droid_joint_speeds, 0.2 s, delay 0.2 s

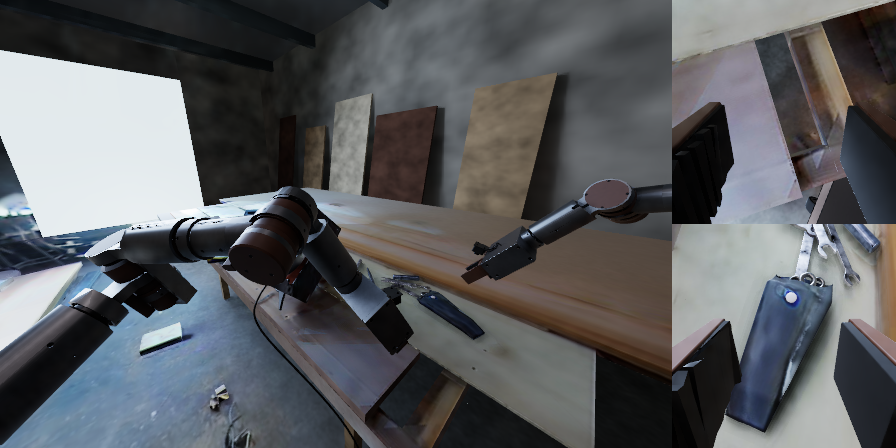R joints 62 56 -72 -89 165 37 -37, 646 -341 142, 43 48 -77, 75 -66 1, 40. L joints -23 94 -13 -89 -90 76 -45, 458 -90 137, 22 -49 -84, -91 -42 0, 44. Torso joints 218. Base. Camera 132 -2 437, 96 0 -29, 0 -100 -2

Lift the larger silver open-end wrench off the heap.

[0.00, 0.00, 0.00, 0.00, 0.00, 0.00, 0.00, 0.46, 0.00, 0.00, 0.00, 0.00, 0.00, 0.00, 0.00, 0.40, 0.000, 0.045, 0.018, 0.03]
